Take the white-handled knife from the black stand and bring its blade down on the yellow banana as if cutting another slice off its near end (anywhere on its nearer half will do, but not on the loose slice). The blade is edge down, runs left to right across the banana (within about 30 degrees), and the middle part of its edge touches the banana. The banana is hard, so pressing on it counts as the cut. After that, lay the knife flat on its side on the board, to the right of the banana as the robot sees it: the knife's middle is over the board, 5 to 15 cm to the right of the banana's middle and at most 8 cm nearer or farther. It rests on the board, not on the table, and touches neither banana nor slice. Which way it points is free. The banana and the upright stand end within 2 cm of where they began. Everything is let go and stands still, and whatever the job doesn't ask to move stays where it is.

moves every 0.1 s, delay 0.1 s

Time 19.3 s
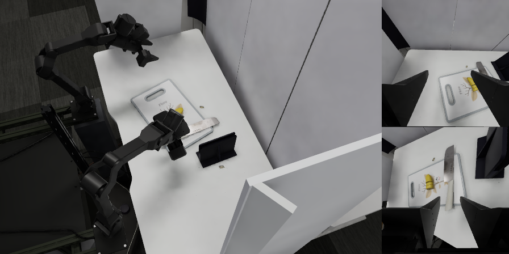C558 R484787420517581556542545421040 L463754501572563528535501406086

hold
hold
hold
hold
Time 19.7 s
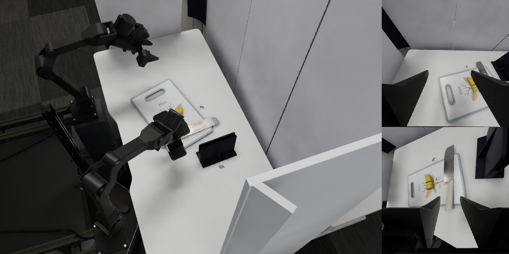C558 R484787420517581556542545421040 L463754501572563528535501406086

hold
hold
hold
hold
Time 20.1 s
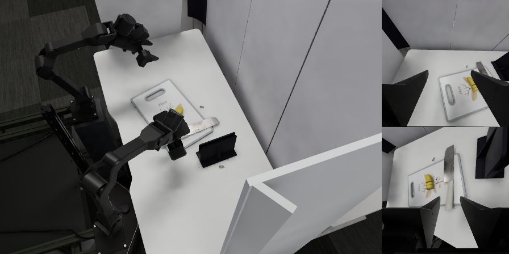C558 R484787420517581556542545421040 L463754501572563528535501406086

done
